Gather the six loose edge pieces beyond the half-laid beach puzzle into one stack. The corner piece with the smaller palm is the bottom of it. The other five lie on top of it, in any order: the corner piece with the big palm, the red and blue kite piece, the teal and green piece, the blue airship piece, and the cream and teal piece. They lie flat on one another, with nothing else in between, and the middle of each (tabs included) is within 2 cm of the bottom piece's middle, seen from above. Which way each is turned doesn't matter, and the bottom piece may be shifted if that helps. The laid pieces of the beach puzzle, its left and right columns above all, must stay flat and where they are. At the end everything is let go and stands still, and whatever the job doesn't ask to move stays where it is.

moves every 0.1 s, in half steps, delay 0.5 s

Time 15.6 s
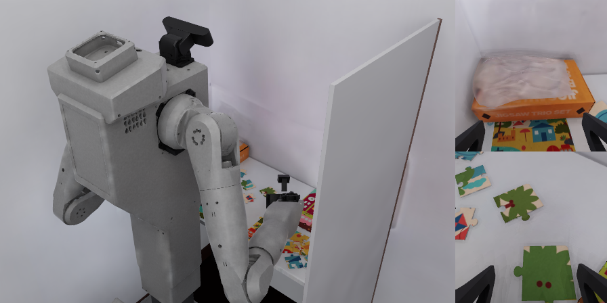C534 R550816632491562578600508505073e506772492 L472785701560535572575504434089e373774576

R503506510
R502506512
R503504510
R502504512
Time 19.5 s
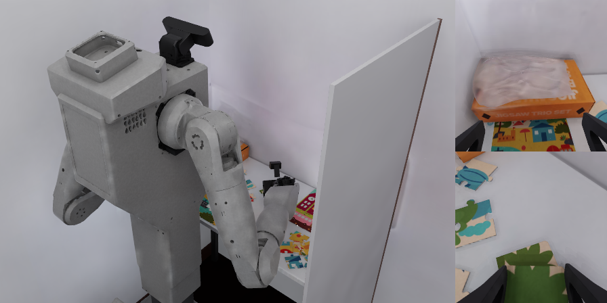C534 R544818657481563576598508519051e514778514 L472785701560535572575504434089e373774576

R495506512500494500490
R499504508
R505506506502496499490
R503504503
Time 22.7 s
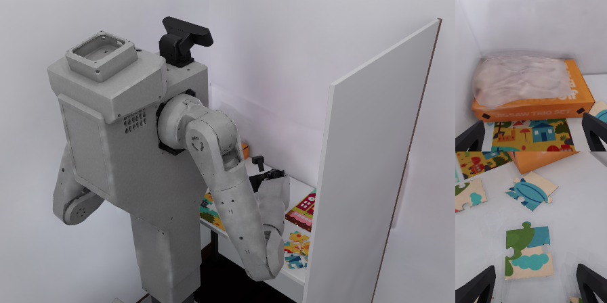C534 R526817663462562569590508542072e519778520 L472785701560535572575504434089e373774576

hold
hold
hold
R500504503
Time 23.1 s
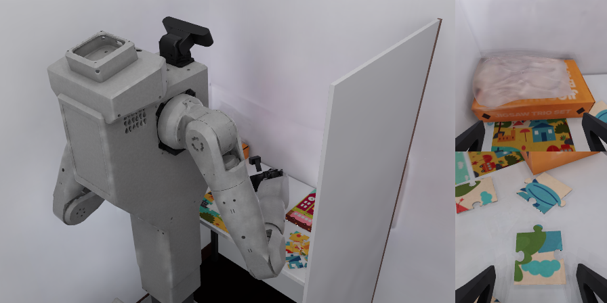C534 R523818664458562567588508548072e521778521 L472785701560535572575504434089e373774576

R500510506
R499512508
R501512510
R497508508
R497508505
R500508503
R501508502
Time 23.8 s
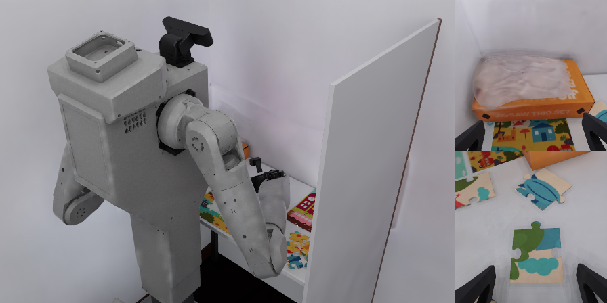C534 R524820664458562566587508548072e522778521 L472785701560535572575504434089e373774576

R498508501
R498510501
R500500500
hold
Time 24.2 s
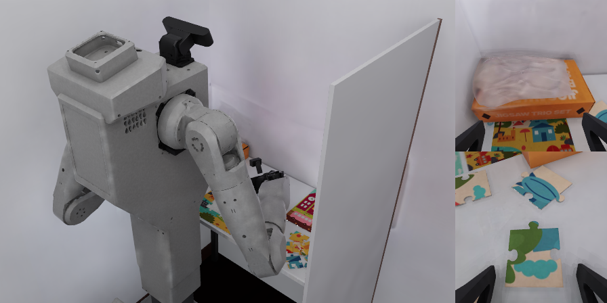C534 R524821665458562566587508548072e521778523 L472785701560535572575504434089e373774576

hold
hold
R500504500500500500466
R500506500500500500466
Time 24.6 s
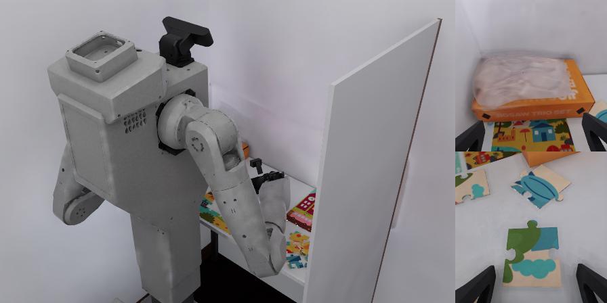C534 R524821665458561567587507549072e521778523 L472785701560535572575504434089e373774576

R500504500502500499479
R500506500502500499489
R500506500500500500489
R500504500500500500489
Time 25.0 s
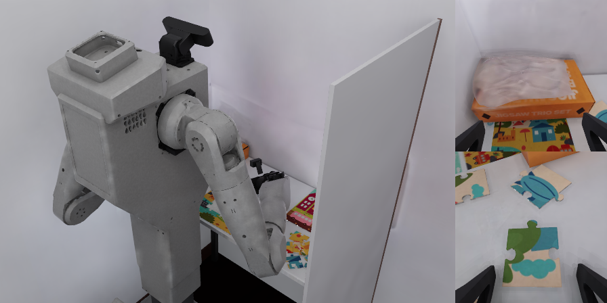C534 R524821665458562567587508548065e521778523 L472785701560535572575504434089e373774576

R500494500
R499482498
R518472484500510500490
R539468469500520500490
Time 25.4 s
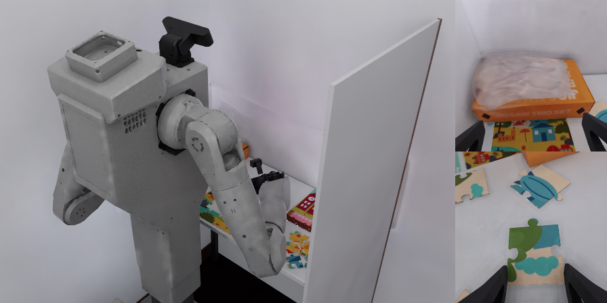C534 R524822665458561567587507549050e521778523 L472785701560535572575504434089e373774576

R555482453500524500490
R550500447498518501490
R538504452498514501490
R522502471498508501490
R516502479500510500490
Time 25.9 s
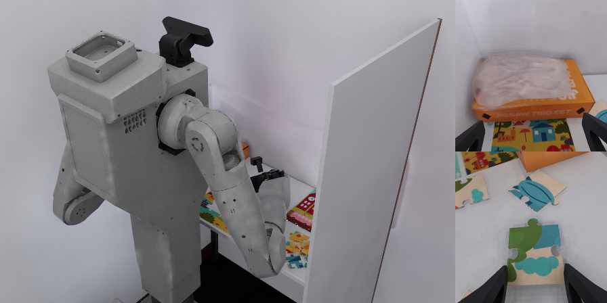C534 R526818664461561569589507545050e521778521 L472785701560535572575504434089e373774576

R521502482500512500490
R517504480501512502490
R511506482500510503490
R505502490500506503490
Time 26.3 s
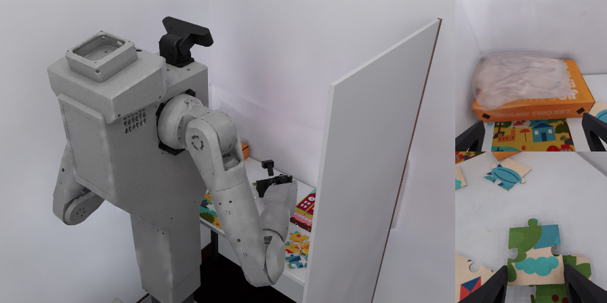C534 R537817656470562573594507533050e519777513 L472785701560535572575504434089e373774576

R502502493501506502490
R506504495501510502490
R506510492500510500490
R498508494501508502490
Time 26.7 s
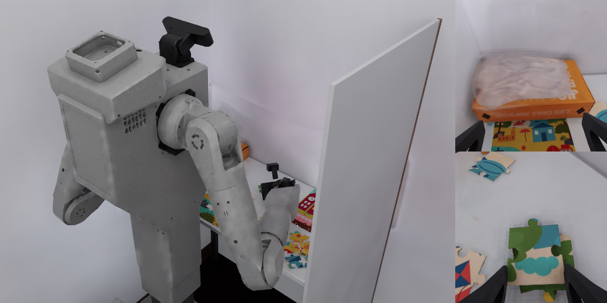C534 R542818652476562574596506526050e517776509 L472785701560535572575504434089e373774576

R499508496501506502490
R499508498501508502490
R499504498
hold
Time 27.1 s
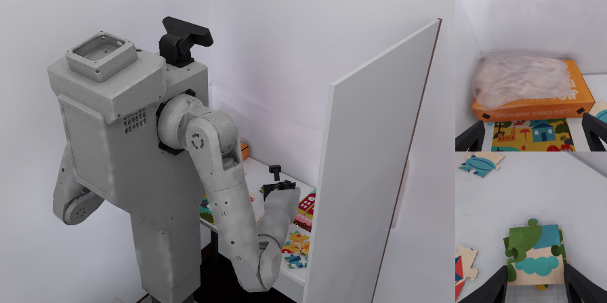C534 R544819651480562576598506520050e514777508 L472785701560535572575504434089e373774576

hold
hold
hold
R499500498500500500526
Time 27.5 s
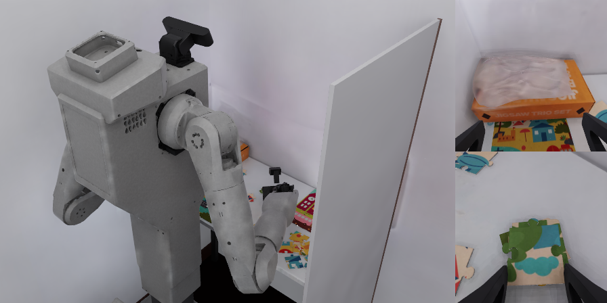C534 R544820650484562577599507515050e511777507 L472785701560535572575504434089e373774576

R500500500500500500526
R500500500500500500519
hold
hold
hold
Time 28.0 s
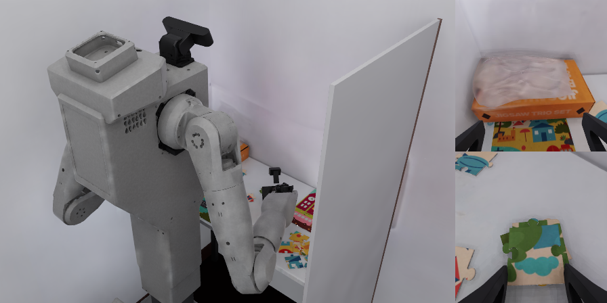C534 R543820650484562577599507515052e510778508 L472785701560535572575504434089e373774576

hold
R498492501
R497484503
R470480515500486500500
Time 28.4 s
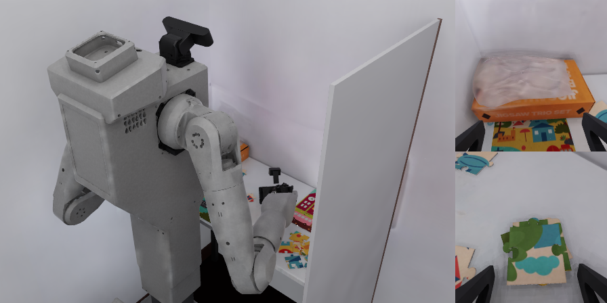C534 R543821650484562577599507515074e510778507 L472785701560535572575504434089e373774576

R447484527500474500500
R436488536499472498500
R447486540500478497500
R455488533502482499500
R450492534502482499500
R443496535502480499500
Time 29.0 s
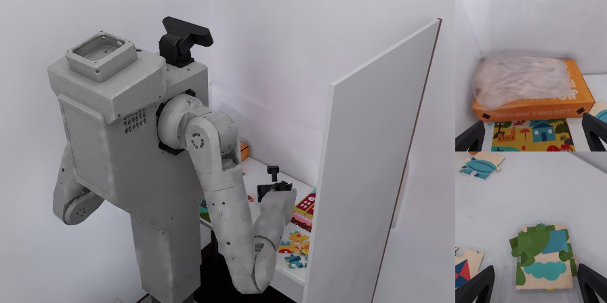C534 R539819651479562576598508520074e511778508 L472785701560535572575504434089e373774576

R446496533500482500500
R449494536502482499500
R445496537502480499500
R453496535502482499500
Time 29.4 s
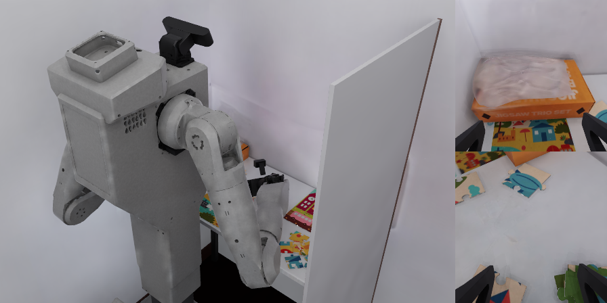C534 R527816657468562572593507535074e516778513 L472785701560535572575504434089e373774576

R449496536502480499500
R452498533502482499500
R456498532500484500500
R471496525500488500500
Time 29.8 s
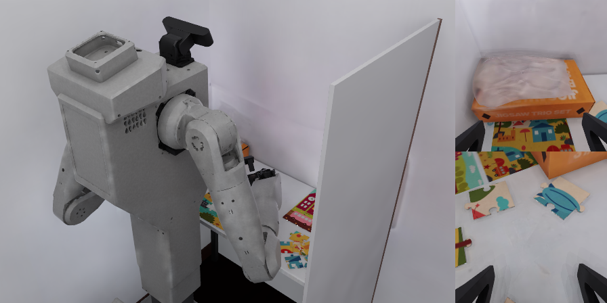C534 R514817664458562566587507549074e518779520 L472785701560535572575504434089e373774576

R477498519502488499500
R480502517502488499500
R482504516500488500500
R488502513500490500500
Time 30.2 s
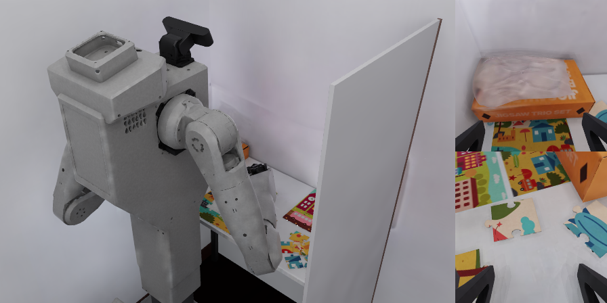C534 R504817669451562561581507558074e519779527 L472785701560535572575504434089e373774576

R488498513502490499500
R492498509502494499500
R494504508502492499500
R491508508500488500500
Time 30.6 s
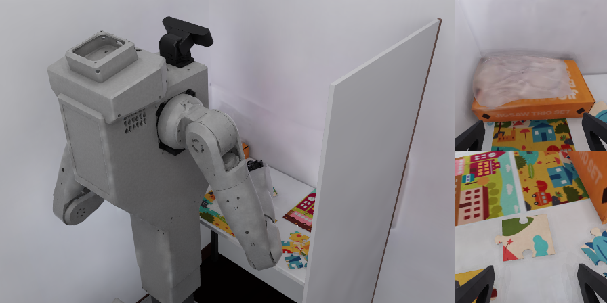C534 R498817672446562557576507565074e520780532 L472785701560535572575504434089e373774576

R492508509499486498500
R498502510500492497500
R502496509
hold
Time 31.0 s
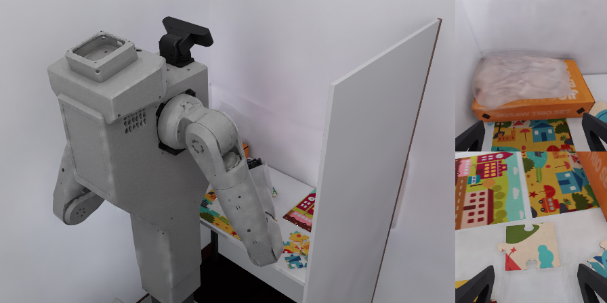C534 R496817673443562554572507569074e521779535 L472785701560535572575504434089e373774576

hold
hold
R495504504500500500505
R491508505500500500505
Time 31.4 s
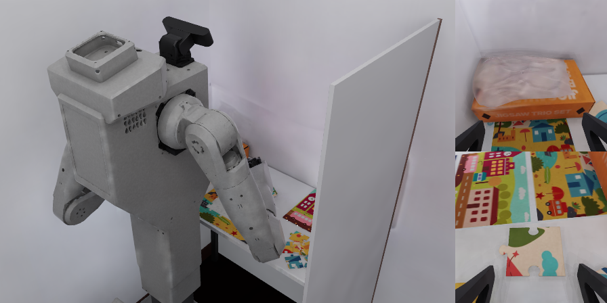C534 R494819675440562550567506574074e523779538 L472785701560535572575504434089e373774576

R491506505
R490506506
R492508509
R494508508
R497506505
R501504502
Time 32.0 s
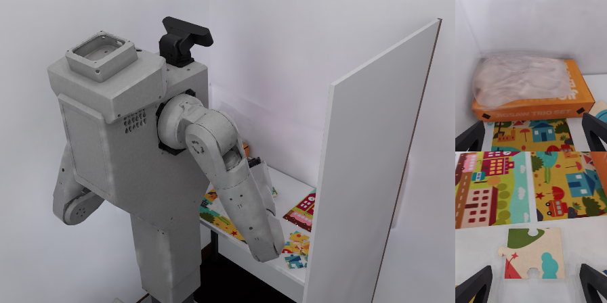C534 R494819675439562550567507574078e522779539 L472785701560535572575504434089e373774576

R503508500
R503508500
R501510502
R500500500
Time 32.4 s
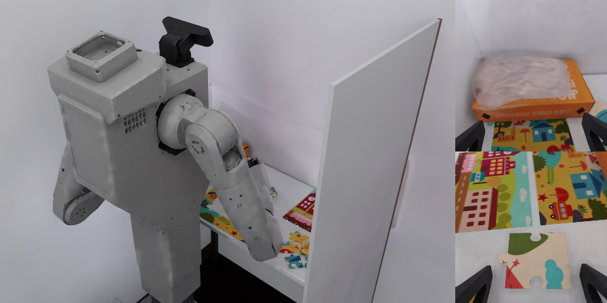C534 R492821676439562549567507574078e521780540 L472785701560535572575504434089e373774576

hold
hold
hold
R500504500500500500466
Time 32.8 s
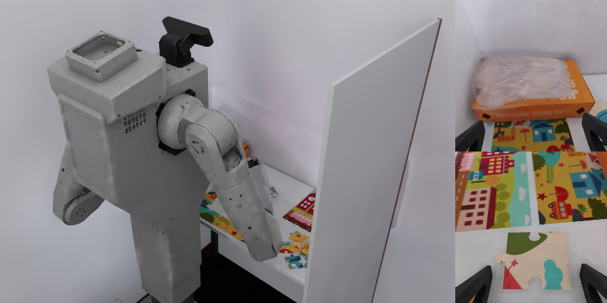C534 R492822676439562550567506574078e521780540 L472785701560535572575504434089e373774576

R500506500500500500466
R500502500500500500479
R500506500500500500488
R500504500500500500488
R500504500500500500488
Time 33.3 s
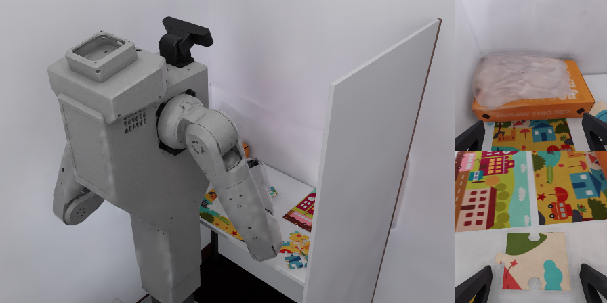C534 R492822676439562550567506574071e521780540 L472785701560535572575504434089e373774576

R500494500
R500484500
R526478488500510500490
R553476476500522500490
R546486477500518500490
R542502466498514501490
R548498467498516501490
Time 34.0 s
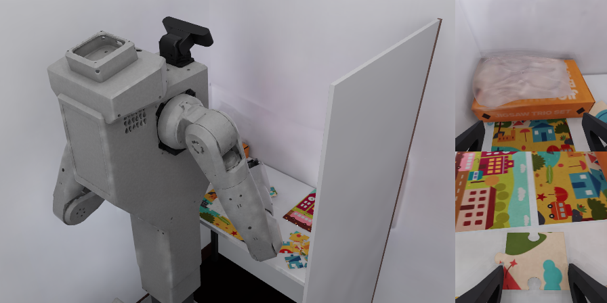C534 R492822676439562550567506574057e521780539 L472785701560535572575504434089e373774576

R554494467498518501490
R562494465498518501490
R567496464498518501490
R555498466500516500490
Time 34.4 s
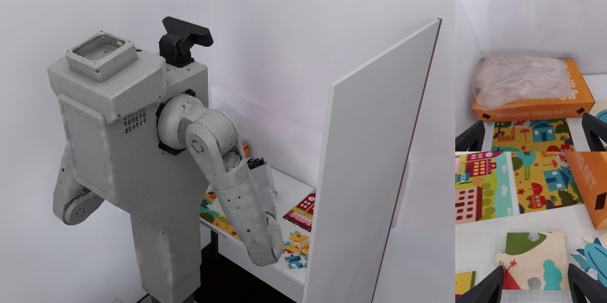C534 R501817674446562557575505566057e521779534 L472785701560535572575504434089e373774576

R555502466500518500490
R560502465500518503490
R555502466500518503490
R557502465500518500490
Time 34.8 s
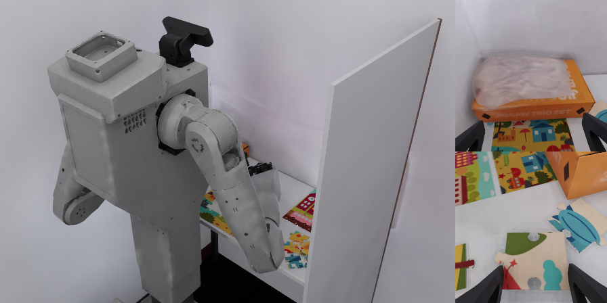C534 R512816668453562563582506556057e521779526 L472785701560535572575504434089e373774576

R555502466498518501490
R549504468498514501490
R531504478500510500490
R525504484501510502490
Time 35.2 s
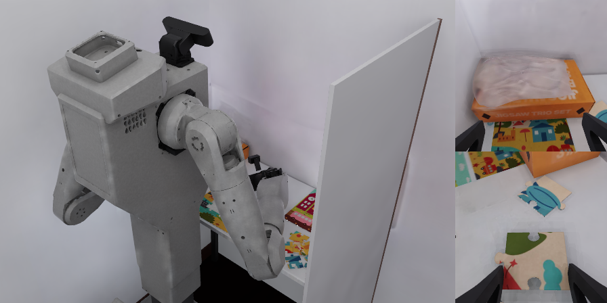C534 R524816663461562568589506545057e520778519 L472785701560535572575504434089e373774576

R524502485501514502490
R522504486500514503490
R515504490500510503490
R506500495
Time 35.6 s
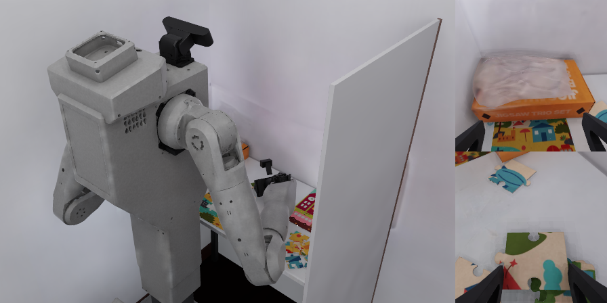C534 R536817657470563572594506535057e519777514 L472785701560535572575504434089e373774576

R506502495501508502490
R510504494500510500490
R508508494501510502490
R505504496501508502490
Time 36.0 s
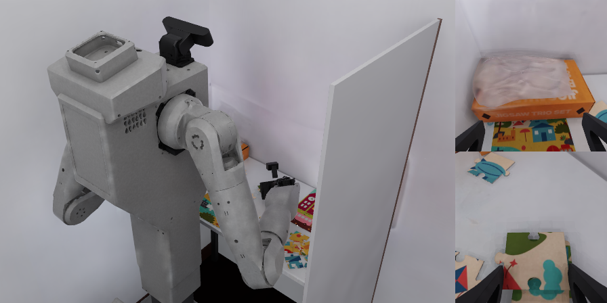C534 R541818654476563574596506527057e517777511 L472785701560535572575504434089e373774576

R502506496501508502490
R500508497501508502490
R499504498
hold
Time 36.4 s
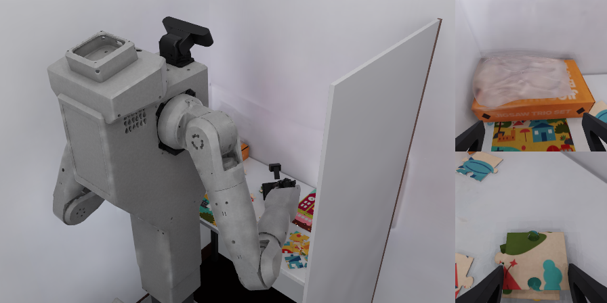C534 R544819653480563575598506521057e515777510 L472785701560535572575504434089e373774576

hold
hold
R499500498500500500523
R499500498500500500523
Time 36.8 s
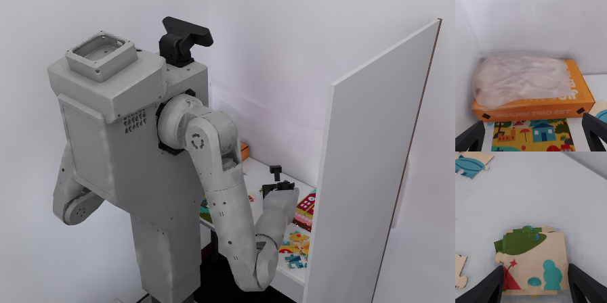C534 R545820652484562577599506516057e512778510 L472785701560535572575504434089e373774576

R500500500500500500517
hold
hold
hold
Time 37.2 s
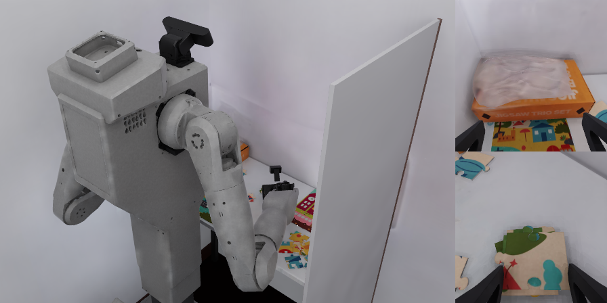C534 R545820652484562577599506516059e511778510 L472785701560535572575504434089e373774576

hold
R498490501
R497480500
R471478488500506500500
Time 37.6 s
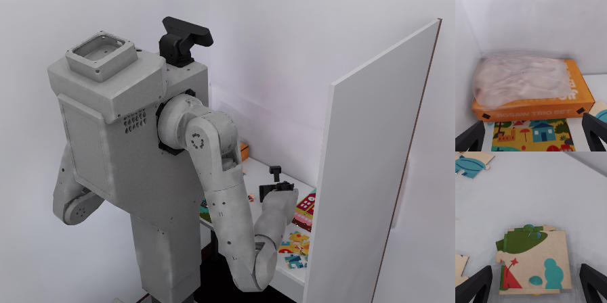C534 R544820652484562577599506516078e511778510 L472785701560535572575504434089e373774576

R445482476500514500500
R445496479500510503500
R431508478498506504500
R444506477498508501500
R447502475500508500500
R452506478500506503500
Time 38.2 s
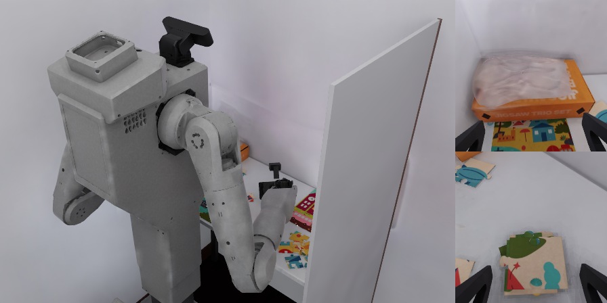C534 R544816651488562578599504512078e509778508 L472785701560535572575504434089e373774576

R462506483498508501500
R467506486498508501500
R468506488
R472508489498504501500
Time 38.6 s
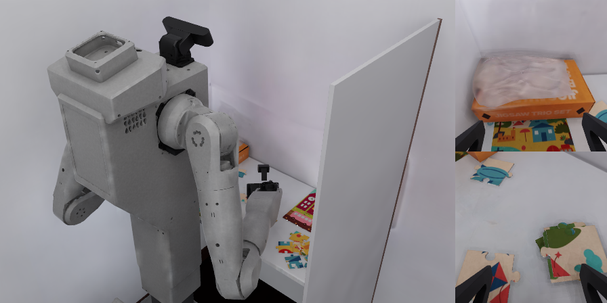C534 R532816647492562578600505506078e498778503 L472785701560535572575504434089e373774576

R482504492500506500500
R486504493
R486506496500504500500
R489510496499506498500
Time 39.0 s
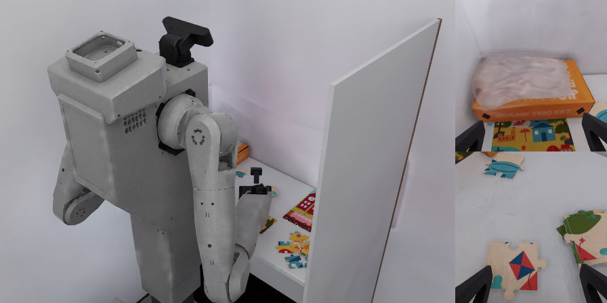C534 R525816644495562578600506501078e490777499 L472785701560535572575504434089e373774576

R486510496
R485508497501504502500
R492506497
R496504498
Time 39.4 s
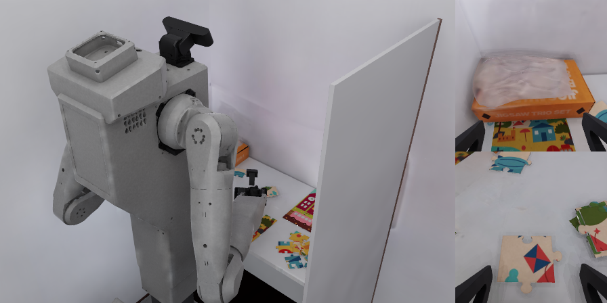C534 R522817643498562578600507498078e485777498 L472785701560535572575504434089e373774576

hold
hold
hold
R498504504
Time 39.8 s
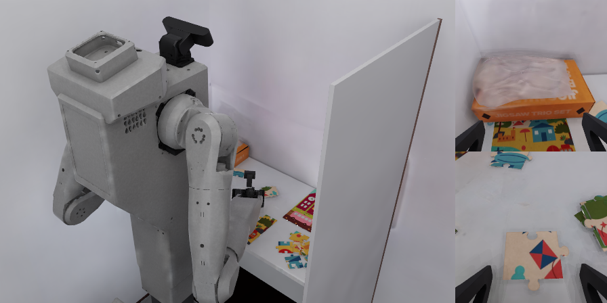C534 R520819642500562578600506495078e482776498 L472785701560535572575504434089e373774576

R499508508500498500500
R502506509
R501508510
R500506513500496500500
R499506511
R501504507
R501506504
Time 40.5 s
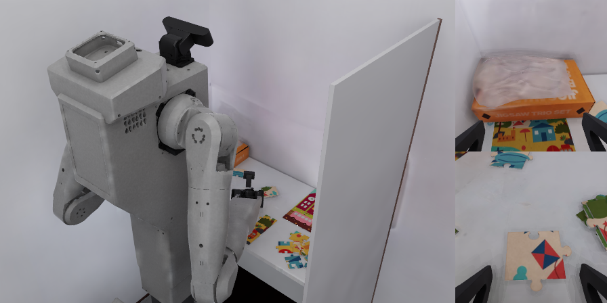C534 R520819643501562578600506494078e481776498 L472785701560535572575504434089e373774576

R501508502
R501508502
R501506502
R500500500
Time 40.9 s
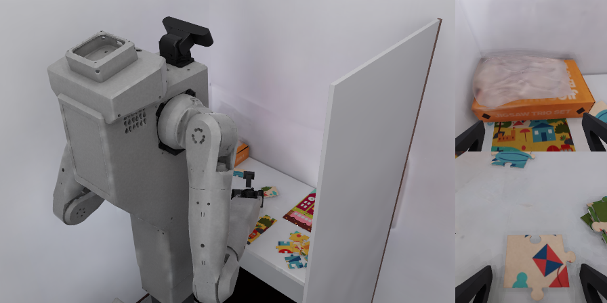C534 R519821644499562578600506496078e482777499 L472785701560535572575504434089e373774576

hold
hold
hold
R500502500500500500466
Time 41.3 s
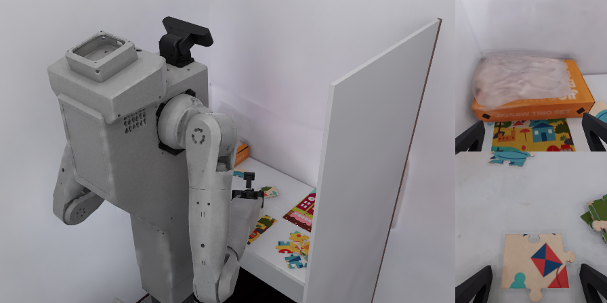C534 R520822644499562579600506496078e482777500 L472785701560535572575504434089e373774576

R500504500500500500466
R498504501500500500479
R500506500500500500488
R500506500500500500488
R500506500500500500488
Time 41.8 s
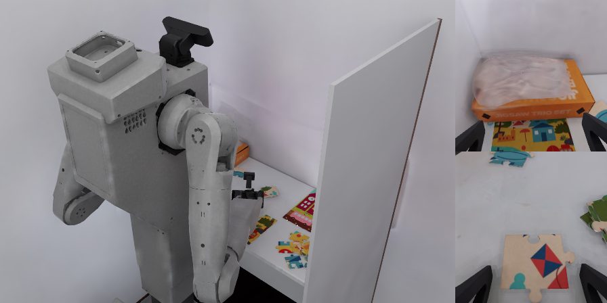C534 R520822644499562579600506496071e482777500 L472785701560535572575504434089e373774576

R500494500
R500482500
R521470509498504501490
R544464518500508500490
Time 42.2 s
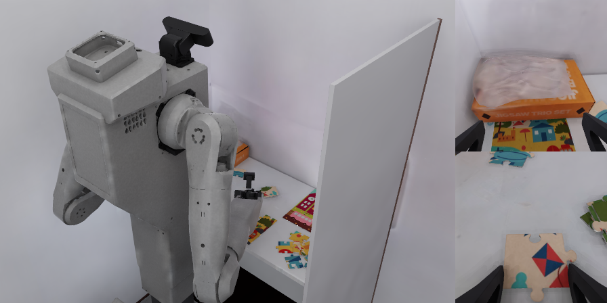C534 R520822644499562579600506496057e482777500 L472785701560535572575504434089e373774576

R564468529502508499490
R568474534503506500490
R559484532503506500490
R537494519
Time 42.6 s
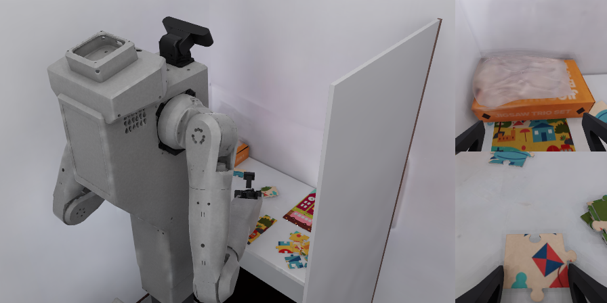C534 R520821644499563578600507496057e483777500 L472785701560535572575504434089e373774576

R526500515500504500490
R524504513
R527506513500504500490
R527498513503504500490
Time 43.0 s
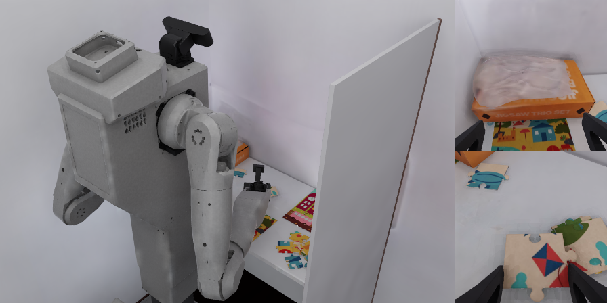C534 R531815649503562578599506491057e486779505 L472785701560535572575504434089e373774576

R516498507
R510504505501504502490
R511506507
R512508508500504500490
